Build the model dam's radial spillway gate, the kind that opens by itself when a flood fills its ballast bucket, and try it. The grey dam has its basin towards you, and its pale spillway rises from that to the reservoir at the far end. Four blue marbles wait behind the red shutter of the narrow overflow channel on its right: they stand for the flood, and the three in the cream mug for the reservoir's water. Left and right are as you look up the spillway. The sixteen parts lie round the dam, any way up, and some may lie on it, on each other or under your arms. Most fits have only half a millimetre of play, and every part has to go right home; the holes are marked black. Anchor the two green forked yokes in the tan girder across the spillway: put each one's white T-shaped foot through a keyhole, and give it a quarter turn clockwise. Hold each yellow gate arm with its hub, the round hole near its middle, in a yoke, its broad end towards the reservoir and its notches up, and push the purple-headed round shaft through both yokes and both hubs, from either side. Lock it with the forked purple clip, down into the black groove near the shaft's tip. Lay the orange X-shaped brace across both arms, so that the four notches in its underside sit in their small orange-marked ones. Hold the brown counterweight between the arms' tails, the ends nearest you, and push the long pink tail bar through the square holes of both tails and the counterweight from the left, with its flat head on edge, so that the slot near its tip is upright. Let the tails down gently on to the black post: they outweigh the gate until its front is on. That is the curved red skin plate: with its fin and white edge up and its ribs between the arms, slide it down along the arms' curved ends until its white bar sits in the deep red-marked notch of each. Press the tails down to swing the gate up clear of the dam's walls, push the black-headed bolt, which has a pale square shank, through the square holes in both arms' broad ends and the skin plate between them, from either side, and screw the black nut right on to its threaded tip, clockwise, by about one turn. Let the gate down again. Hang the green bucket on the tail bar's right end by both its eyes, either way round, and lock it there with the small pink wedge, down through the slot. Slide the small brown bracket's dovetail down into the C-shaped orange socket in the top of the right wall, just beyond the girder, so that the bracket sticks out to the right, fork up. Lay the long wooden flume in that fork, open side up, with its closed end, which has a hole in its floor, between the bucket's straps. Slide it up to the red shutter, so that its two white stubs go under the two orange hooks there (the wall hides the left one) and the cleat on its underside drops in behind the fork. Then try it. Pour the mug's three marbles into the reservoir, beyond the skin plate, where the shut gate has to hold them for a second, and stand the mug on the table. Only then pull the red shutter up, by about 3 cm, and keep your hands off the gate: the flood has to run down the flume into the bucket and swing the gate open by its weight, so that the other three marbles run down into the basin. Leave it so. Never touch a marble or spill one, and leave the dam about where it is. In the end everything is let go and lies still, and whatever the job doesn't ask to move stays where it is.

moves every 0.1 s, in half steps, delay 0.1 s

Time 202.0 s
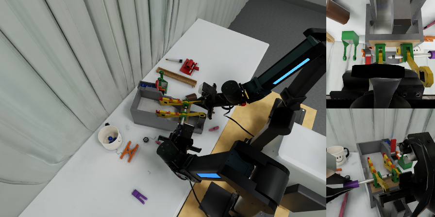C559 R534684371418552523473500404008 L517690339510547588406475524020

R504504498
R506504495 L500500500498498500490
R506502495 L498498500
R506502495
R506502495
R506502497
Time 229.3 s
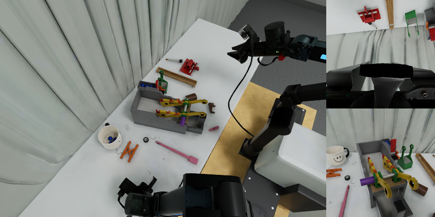C559 R571651416429553547441492420045 L469713282452580535442501419024

R371474433485458515495 L490424585521532532490
R375478425485458515495 L491418603526540540490
R382482414485460513495 L502410610528546546490
R387486408485460511500 L512404609528546548490
R396492399485460511500 L528402604526548548490
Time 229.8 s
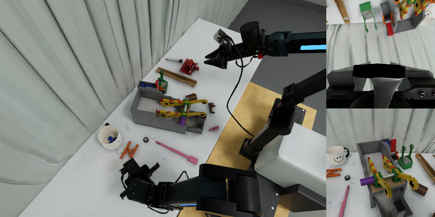C559 R541648398413548513473477406039 L468696303447557563422496438024

R402496392485460509500 L537400601526548548490
R409500386483462508500 L553400592526550548490
R417502381483462508500 L564402585524550548490
R428510376484462505495 L577406575524550548490
R434512371484462503495 L587408568524550548490
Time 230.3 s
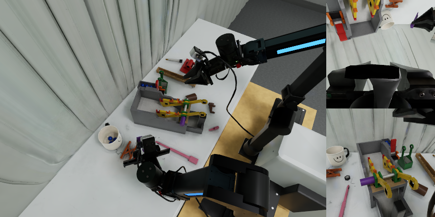C559 R519649371412543478507465407037 L479674326464524590408475469024

R447514376486466503500 L589420554522546544490
R457516383486468503500 L588428542518542541490
R472512414490478501500 L567450526513530531490
R483508443492486501500 L546466516510520521490
R490502475496494500500 L522484504505508510490
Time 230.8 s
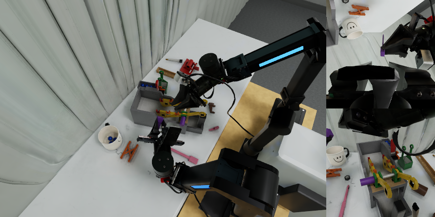C559 R509653345420538453530457415034 L497659337492503600413451494024

R495502490 L508494501
R496502496
R498502496
R498504496
R498504496
R498504496
R498504496
R498504496
R498504496
R498504496
R498504498
hold
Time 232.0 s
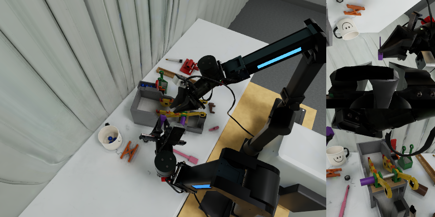C559 R508653343421537451531456416034 L499657338494501600415448496024

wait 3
R491504495
R485506491
R477510486502500502500
R473510486
R475510488504500504500
